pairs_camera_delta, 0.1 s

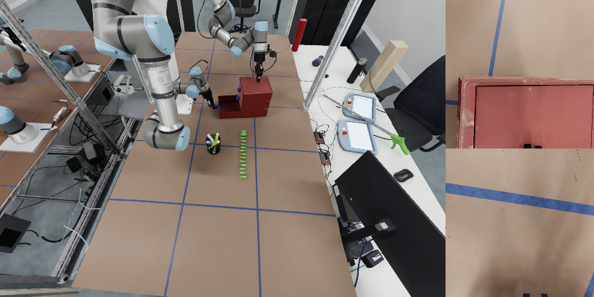R -67 -307 1401, 34 52 79, -9 -81 58, 16. L 238 -456 1273, 4 87 49, 9 49 -87, 8. Camera 1009, 0 -58 -82

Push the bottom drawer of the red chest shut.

R: position x=+25 y=-2 z=+1 rotation rx=+0.2 ry=+2.8 rz=-2.0 grip=-1 | L: position x=+0 y=+0 z=+0 grip=-1
